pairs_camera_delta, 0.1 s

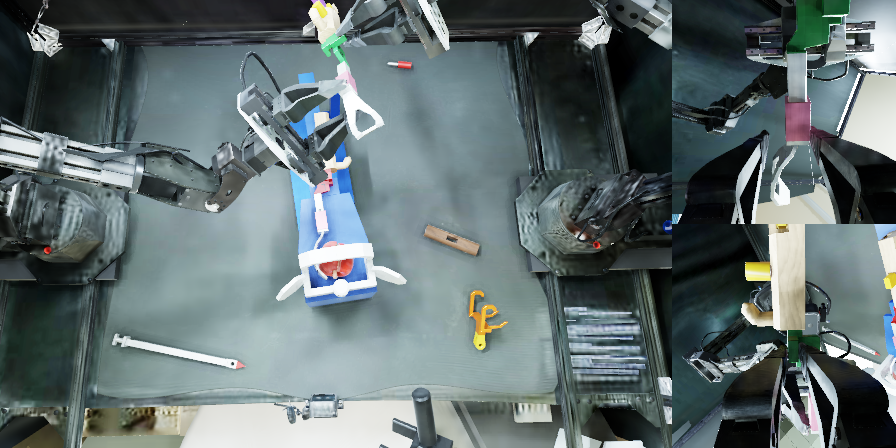R 13 -240 544, -81 22 54, 56 54 62, 8. L 14 -150 515, 81 -51 -28, -56 -54 -63, 30. Camera 812, 1 -25 -97

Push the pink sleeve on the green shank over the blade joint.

R: position x=+1 y=+2 z=+0 rotation rx=-0.3 ry=+0.2 rz=+0.0 grip=-8 | L: position x=-2 y=-8 z=+4 rotation rx=-0.5 ry=-0.5 rz=-1.3 grip=+2
